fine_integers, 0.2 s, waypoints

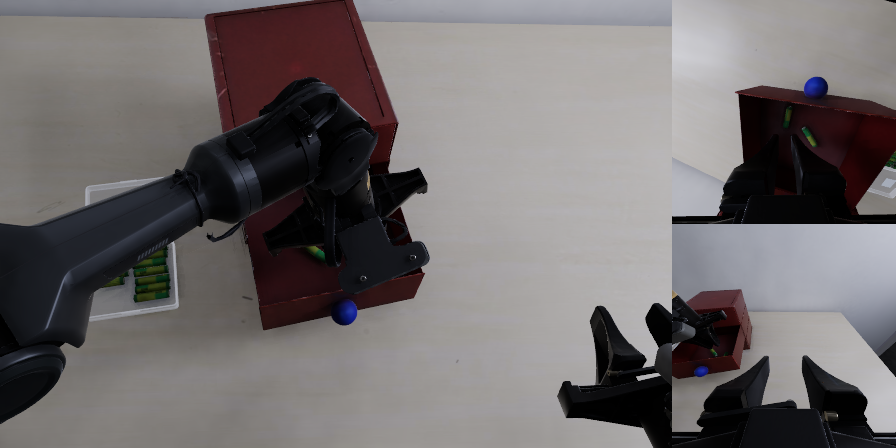R 177 -289 252, 92 7 -39, 8 -100 1, 41. L 293 -61 149, 9 -18 -98, -38 90 -20, 16. Camera 14 -19 722, 46 -3 -89, 3 -100 5
17706,-28853,25208,-25902,-1148,-17094,4134,29331,-6133,14888,-6099,30081,-3059,1604

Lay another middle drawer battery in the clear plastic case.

17664,-28788,25175,-25906,-1107,-17100,4164,29022,-6568,14865,-5898,30172,-3312,1576
